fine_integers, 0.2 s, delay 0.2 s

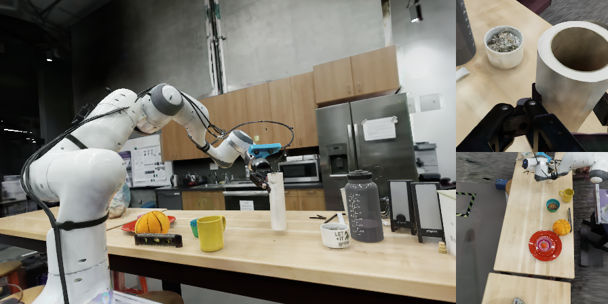R 547 -294 168, -58 -57 -58, -72 69 3, 50. Camera -299 -553 291, 89 46 4, 46 -88 -11
54748,-29356,16784,8866,-20374,4126,4958

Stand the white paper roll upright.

54835,-29651,13799,8729,-20123,4203,1017
